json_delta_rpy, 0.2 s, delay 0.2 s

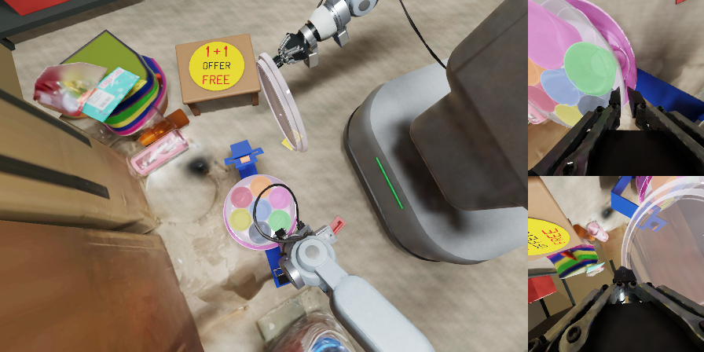R 249 -407 318, 93 16 -34, -3 93 36, 1. L 388 24 116, 14 -18 -97, -15 97 -20, 13. Camera 418 -16 937, -8 -19 -98, -92 39 0

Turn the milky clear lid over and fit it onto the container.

{"right": {"position": {"x": 44.2, "y": -7.7, "z": 5.7}, "rotation": {"roll": 0.2, "pitch": -2.3, "yaw": -0.5}, "grip": 0.00}, "left": {"position": {"x": 6.4, "y": -0.8, "z": 31.8}, "rotation": {"roll": -2.4, "pitch": 1.6, "yaw": 2.8}, "grip": 0.15}}
